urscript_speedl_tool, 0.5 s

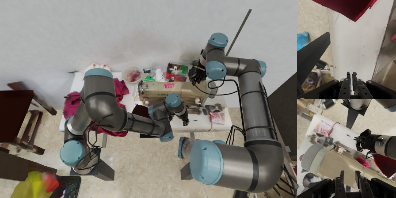R 276 769 577, -6 100 4, -90 -4 -44, 30. L 264 1032 452, 44 90 0, -1 0 100, 7. Camera 1072, 0 86 52, 100 0 0

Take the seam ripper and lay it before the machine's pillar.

speedl(in_tool([-0.012, -0.016, -0.007, 0.01, 0.02, 0.09]), a=5) # right
rq_move(167) # right
speedl(in_tool([0.006, -0.001, 0.008, 0.00, 0.00, 0.00]), a=5) # left
rq_move(179) # left
